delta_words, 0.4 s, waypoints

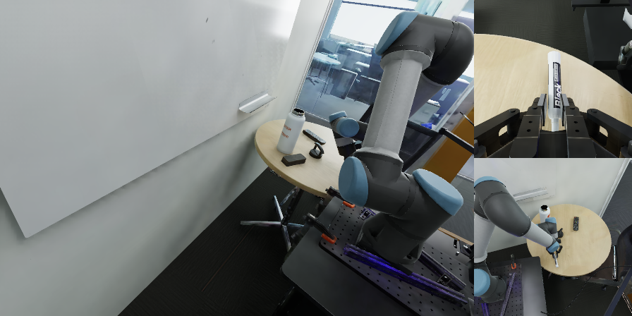R 686 572 872, 50 76 -40, -63 0 -78, 16. Camera 625, 12 56 82, 98 -20 0

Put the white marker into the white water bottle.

R left 75 up 49 away 76 tipaway 22 cw 8 tipleft 14 close 16
